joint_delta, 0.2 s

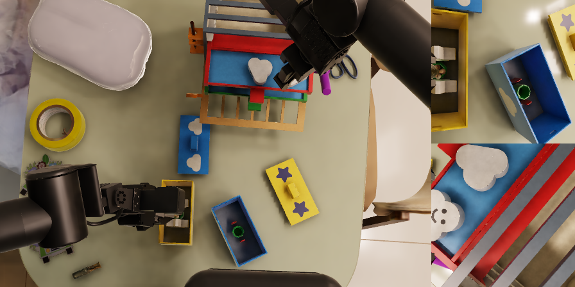R joints -93 -13 101 -55 -115 79 -20, 521 -95 248, 7 0 -100, 62 -79 4, 66. L joints -56 69 -99 -130 29 37 -22, 256 155 105, 1 -47 -88, -100 -2 0, 16. Camera 163 45 1168, 22 1 -97, 5 -100 0

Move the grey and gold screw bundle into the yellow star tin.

R476505550491477476520501 L506492497513496491504484
